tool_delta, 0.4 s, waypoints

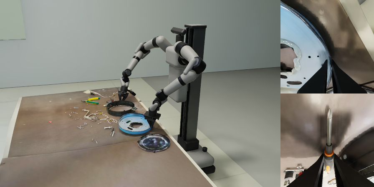R -160 810 2013, -22 93 -30, 38 -20 -90, 18. L 76 803 1558, -5 99 10, 94 8 -32, 8. Camera 825, 0 34 94, 100 0 0

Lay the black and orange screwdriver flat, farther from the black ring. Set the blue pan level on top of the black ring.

R500500500500500500482 L500500500499500500492
